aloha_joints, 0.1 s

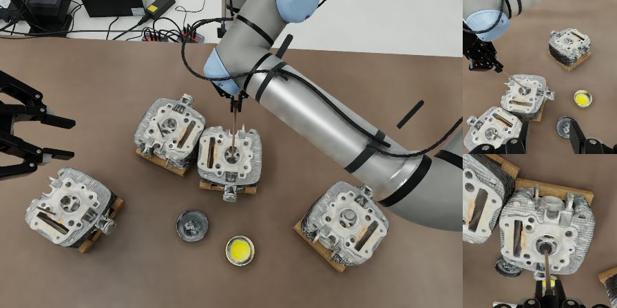R joints 53 -14 52 -120 142 26, 595 -42 244, -46 1 -89, 10 -99 -7, 15. L joints -58 -108 -135 -111 -135 2, 382 196 473, 18 -65 -74, -98 -16 -10, 44. Camera 210 -29 846, 40 -1 -92, 4 -100 3
[-1.007, -1.892, -2.365, -1.935, -2.351, 0.043, 0.51, 0.917, -0.251, 0.905, -2.092, 2.475, 0.447, 0.17]

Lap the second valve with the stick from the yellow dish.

[-1.007, -1.892, -2.365, -1.935, -2.351, 0.043, 0.50, 0.918, -0.246, 0.896, -2.099, 2.481, -0.195, 0.00]
